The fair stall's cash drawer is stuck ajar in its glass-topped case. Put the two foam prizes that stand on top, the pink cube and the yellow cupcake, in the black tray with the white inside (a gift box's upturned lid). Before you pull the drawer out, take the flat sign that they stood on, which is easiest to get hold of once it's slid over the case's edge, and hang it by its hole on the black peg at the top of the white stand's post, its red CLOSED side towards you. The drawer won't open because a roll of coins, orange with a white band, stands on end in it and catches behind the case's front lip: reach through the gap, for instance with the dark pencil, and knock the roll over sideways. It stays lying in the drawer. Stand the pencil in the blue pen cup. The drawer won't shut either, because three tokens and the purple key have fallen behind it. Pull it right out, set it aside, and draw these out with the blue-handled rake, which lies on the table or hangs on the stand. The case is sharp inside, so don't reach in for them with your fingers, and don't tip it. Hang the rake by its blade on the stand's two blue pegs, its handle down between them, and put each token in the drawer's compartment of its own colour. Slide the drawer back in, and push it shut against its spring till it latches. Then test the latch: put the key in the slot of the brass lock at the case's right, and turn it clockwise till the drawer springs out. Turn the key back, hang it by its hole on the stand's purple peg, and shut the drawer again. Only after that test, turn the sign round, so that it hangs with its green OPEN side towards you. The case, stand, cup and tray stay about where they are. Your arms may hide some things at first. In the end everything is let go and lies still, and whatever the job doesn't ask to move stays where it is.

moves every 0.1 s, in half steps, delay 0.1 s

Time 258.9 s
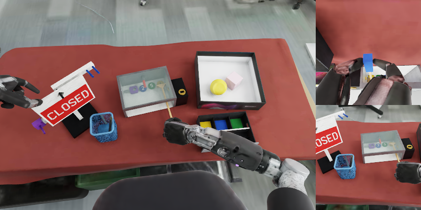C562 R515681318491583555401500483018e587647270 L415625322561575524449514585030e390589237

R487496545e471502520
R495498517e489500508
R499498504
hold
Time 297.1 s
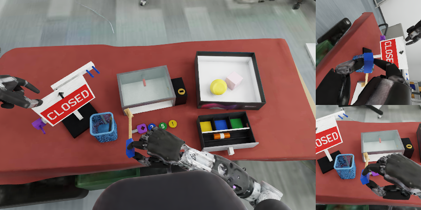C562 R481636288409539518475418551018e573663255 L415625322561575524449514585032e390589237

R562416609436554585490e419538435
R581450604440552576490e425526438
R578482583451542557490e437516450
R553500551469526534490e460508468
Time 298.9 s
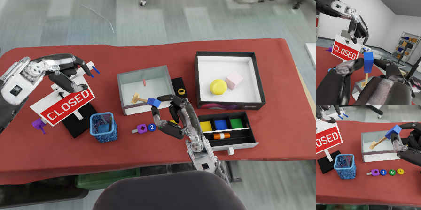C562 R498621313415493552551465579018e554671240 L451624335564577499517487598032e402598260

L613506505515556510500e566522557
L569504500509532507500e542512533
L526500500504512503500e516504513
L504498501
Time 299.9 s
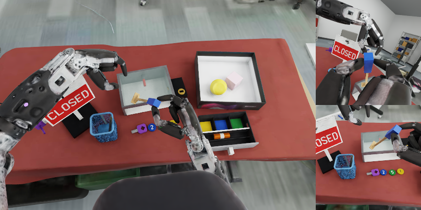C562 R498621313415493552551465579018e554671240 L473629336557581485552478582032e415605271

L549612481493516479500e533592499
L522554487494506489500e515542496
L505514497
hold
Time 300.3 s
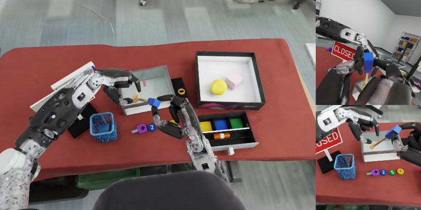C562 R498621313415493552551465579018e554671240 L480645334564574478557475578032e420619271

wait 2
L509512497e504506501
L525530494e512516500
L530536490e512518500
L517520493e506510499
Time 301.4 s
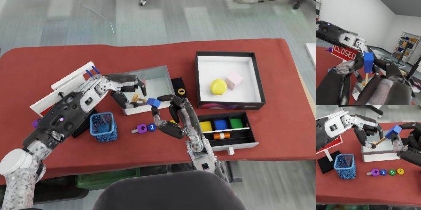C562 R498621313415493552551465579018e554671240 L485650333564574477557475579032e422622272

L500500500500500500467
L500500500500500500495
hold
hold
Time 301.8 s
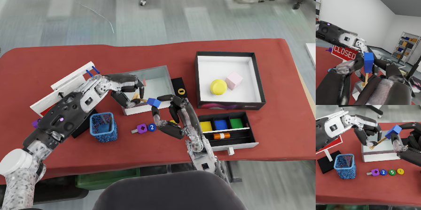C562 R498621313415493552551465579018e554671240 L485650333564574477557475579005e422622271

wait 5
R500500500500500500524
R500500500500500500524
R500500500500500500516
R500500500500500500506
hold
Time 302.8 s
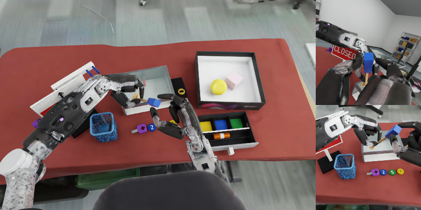C562 R498621313415493552551465579029e555671240 L485650333564574477557475579005e422622271

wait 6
R515502492e512500490
R542504476e531502468
R547502473e534500463
R524502486e517500480
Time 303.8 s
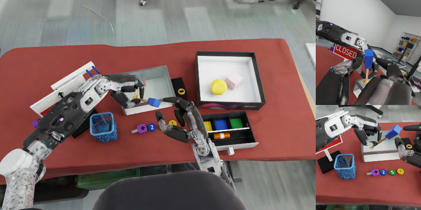C562 R503621310415493552551465579030e557671237 L485650333564574477557475579005e422622271

R507500497
hold
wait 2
L506498499501500496499e500502500
L520490499496498485499e506508501
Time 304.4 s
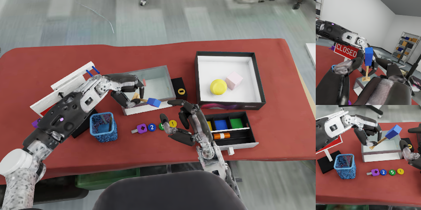C562 R505622309415493552551465579030e559671235 L485650333564573478556475579005e422622272

L539478498488494470499e516516502
L555466500482492459499e524522504
L564456502478490448499e534528503
L568446504471486437499e538532502
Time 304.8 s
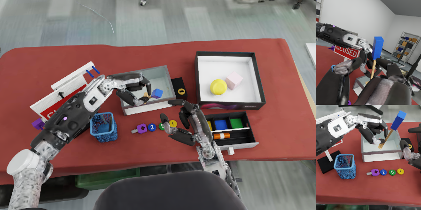C562 R505622309415493552551465579030e559671235 L494644333581553474546470583005e426625272

L564440508464486432499e544536501
L554436514461484427499e549538497
L543438521455484424499e554538494
L531446525449484423499e556538492
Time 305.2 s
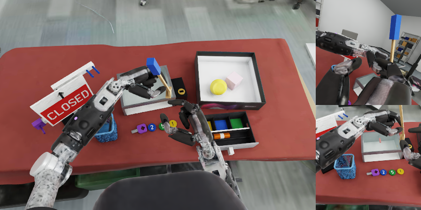C562 R505621309415493552551465579030e559671235 L506630335597498478521477595005e435632272

L520454529447484423499e556536488
L507468533444486427499e557532486
L498484536444488431499e555528486
L495500534447490435499e551524484
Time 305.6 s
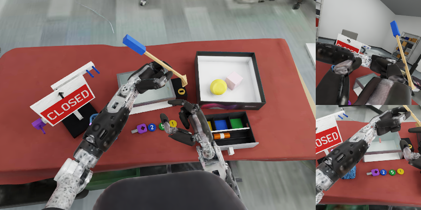C562 R505621309415493552551465579030e559671235 L508621342581441501506509599005e446639269

L493512531450494442499e547520485
L492518527455496451499e541518484
L495522519464496460499e532514487
L496520514474496472499e524510490
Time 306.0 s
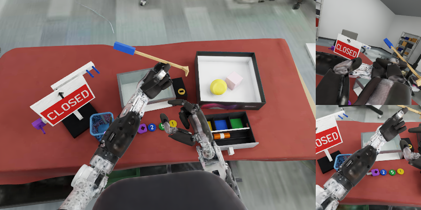C562 R505621309415493552551465579030e559671235 L506623348551419529512539591005e455643267

L497514508484498483499e515506494
L499506504493500493499e507502497
hold
hold
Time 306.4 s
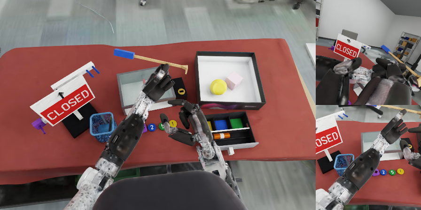C562 R505621309415493552551465579030e559671235 L506625350542417537515547587005e458645265

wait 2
L498498500500500498499e500500500
L492494499500500490499e500502498
L482490497497500479499e501506494
L472486496497500469499e501508492
L462484494498500461499e502510490
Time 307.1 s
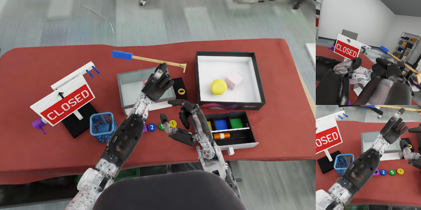C562 R505621309415493552551465579030e559671235 L503624349533414539520546586005e458645265

L455484493497500455499e502512488
L444488493496498449499e502514486
L436494494497494443499e504514484
L428500493495494441499e504514484
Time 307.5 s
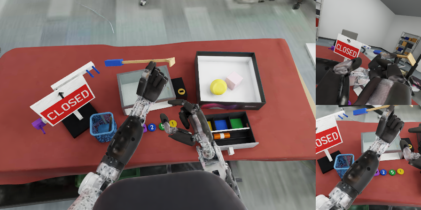C562 R505621309415493552551465579030e559671235 L493621348501409541535539585005e459648262

L424506492495492439499e503516482
L421516490496490437499e503514482
L423524488495488439499e505514483
L423532488495486441499e505514483
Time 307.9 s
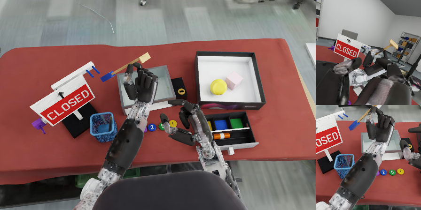C562 R505621309415493552551465579030e559671235 L477623347458420543545522587005e460651259

L427538487493486440499e505514483
L434542484492486444499e505512483
L442544483493488450499e502512484
L450544484495488455499e502510486
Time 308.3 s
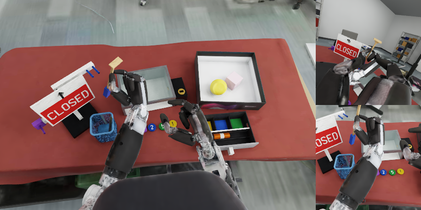C562 R505621309415493552551465579030e559671235 L463631344425448540543508590005e461653256

L460540486494488463499e504508488
L470534487494490471499e503506490
L477526488495492477499e503504492
L487516492498496486499e501504494
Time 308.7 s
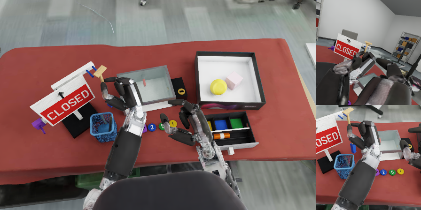C562 R505621309415493552551465579030e559671235 L455638341411471536537501593005e461654253

L494506497e500502498
hold
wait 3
L488500512498498500499e496492512
L468498536496494501499e489476535
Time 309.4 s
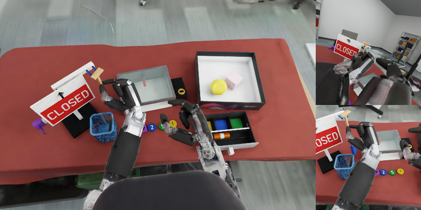C562 R505621309415493552551465579030e559671235 L453640341410475535536500593005e461654254

L463492543498494502499e486472540
L480490523e492482523
L495496505
hold
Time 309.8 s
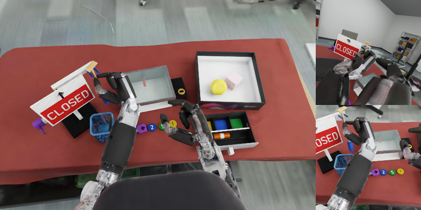C562 R505621309415493552551465579030e559671235 L449639347409475532533501594005e459651259

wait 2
L498508500e500498502
L498524500500496500499e501496504
L498528500e501494506
L502512502e501496504
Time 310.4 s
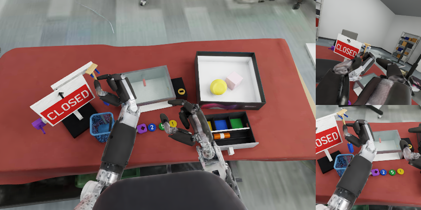C562 R505621309415493552551465579030e559671235 L448642347408475531532501595005e460651259

L500504500
hold
hold
hold
L500502500498498500527
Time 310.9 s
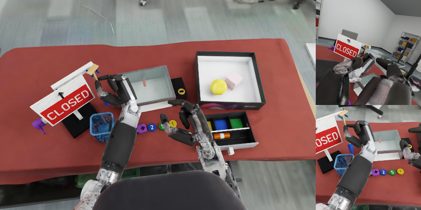C562 R505621309415493552551465579030e559671235 L448643347408475531532501595005e460650259

L500502500498498500527
L500500500500500500515
L502498500500500500505
hold
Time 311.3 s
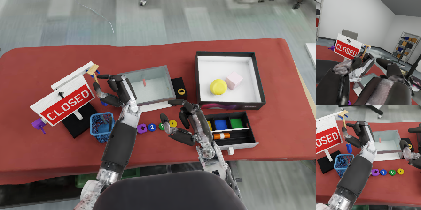C562 R505621309415493552551465579030e559671235 L448644347408475530531502595021e460650259

hold
hold
hold
hold
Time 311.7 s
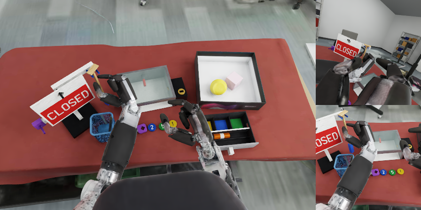C562 R505621309415493552551465579030e559671235 L448644347408475530531502595021e460650259

hold
hold
hold
L515504496e510500498
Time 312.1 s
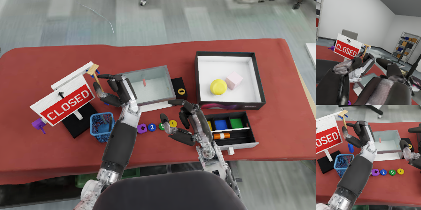C562 R505621309415493552551465579030e559671235 L448643347408475530531502595022e460650259

L543512486e532502491
L549516483e536502487
L528512490e520502491
L505508497
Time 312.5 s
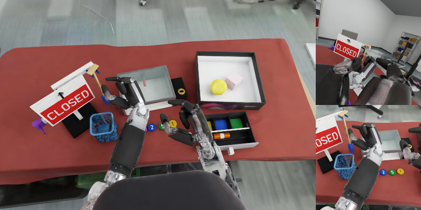C562 R505621309415493552551465579030e559671235 L456645345408475530531502595022e465650258

L496504499
L496504499
L498504500
L498504500
hold
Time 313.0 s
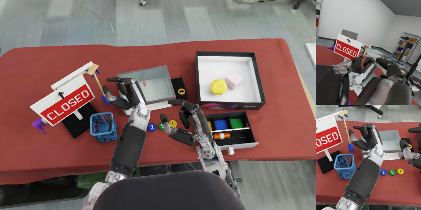C562 R505621309415493552551465579030e559671235 L456645345408475530531502595022e465650258

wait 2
L497496495504500503500e497504495
L492482485511500510500e494512487
L490462470519500519500e488522474
L489448452526502526500e484530461
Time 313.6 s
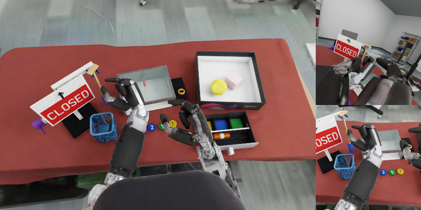C562 R505621309415493552551465579030e559671235 L455642342409469529531498595022e464652255

L494440434532502531500e481536451
L498438419533502533500e481538442
L506438408533502533500e481536436
L511440401532500531500e482532434
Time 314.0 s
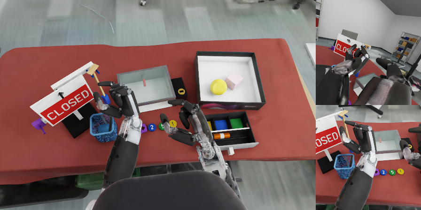C562 R505621309415493552551465579030e559671235 L455629328421442519534483592022e461659245

L515446403528502529500e485526437
L516454411525502524500e488520444
L513466429518500517500e493514456
L509480457511500510500e496508473
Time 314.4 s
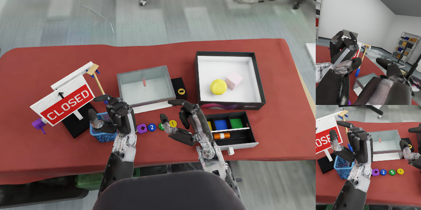C562 R505621309415493552551465579030e559671235 L458618309434425506539472588022e458664234

L502494484e498502490
hold
hold
hold
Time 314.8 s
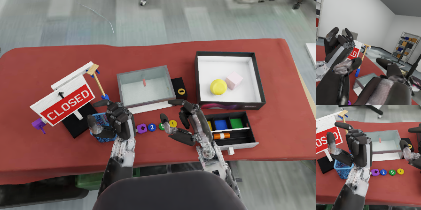C562 R505621309415493552551465579030e559671235 L458616305436423504540471587022e457665231

hold
L484502498499492506500e495502495
L440510495493474519500e482504485
L389522487487452532500e467506475
L360526474483438544500e459506465
L360524464479438547500e457506463
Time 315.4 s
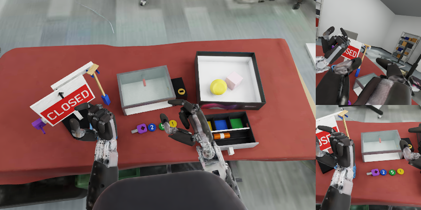C562 R505621309415493552551465579031e559671235 L443619303452413494522482596022e453665228

L380518463479446541500e463502466
L423510474486466526500e477500478
L469502489495486509500e491500491
L494500497
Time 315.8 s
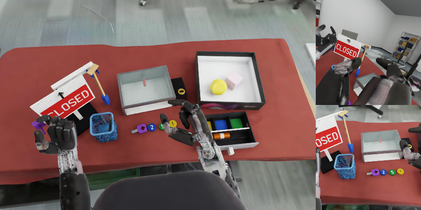C562 R505621309415493552551465579031e559671235 L422622297476403494493495600022e447666222

hold
hold
hold
R500500500500500500516
R500500500500500500516
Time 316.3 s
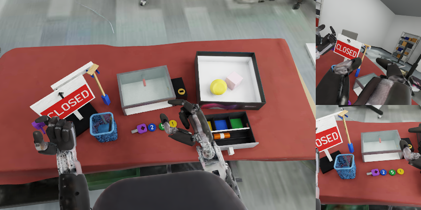C562 R505621309415493552551465579033e559671235 L422622297477403494493495600022e446666222

R500500500500500500510
R500500500500500500505
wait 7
R488504500499496496500e503500509
R456516495496482489500e506498525
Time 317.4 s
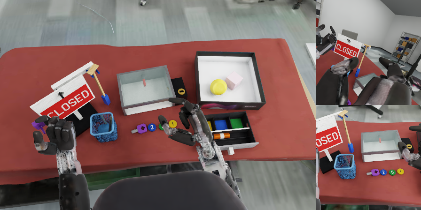C562 R505622309415493552551465579042e560671236 L422622297477403494492495600022e446666222

R415536487491466478500e510494550
R386558476489454466500e515488573
R376584467487446451500e517478590
R386610464485446439500e517466602
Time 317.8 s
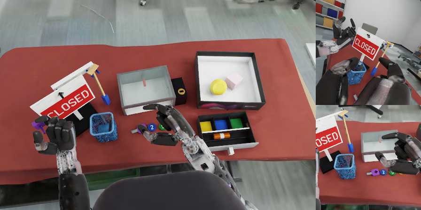C562 R486631305405514527520464591042e562668247 L422622297477403494492495600022e446666222

R411632470487450427500e516454610
R449648488488460417500e514440609
R494650515491474414500e512428603
R536636544495488414500e512422593
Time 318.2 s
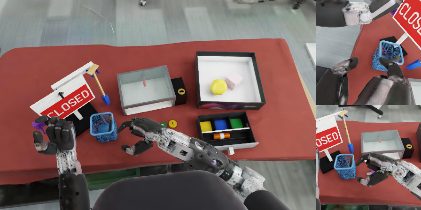C562 R471660301424565492472478593042e565658269 L422622297477403494492495600022e446666222

R568612569498500419500e510418580
R584582586501508429500e508422566
R586550586503514444500e505432549
R572526572504514458500e505448533
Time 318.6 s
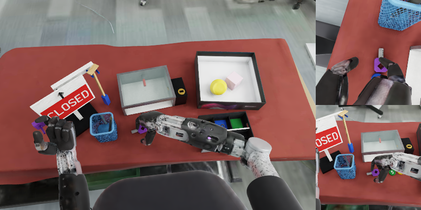C562 R485681315470595490466499594042e567643285 L422622297477403494492495600022e446666222

R546512545504510476500e501468518
R518504517501504492500e501488506
R504502503
hold
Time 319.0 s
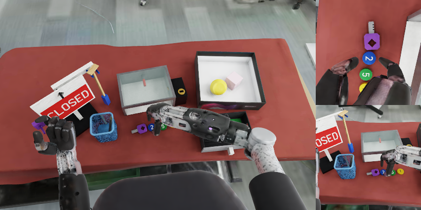C562 R493683323483598493471502596042e567637289 L422622297477403494492495600022e446666222

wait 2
R500514500e496506497
R500536500e491516493
R500542498e491518493
R500524498e495510495
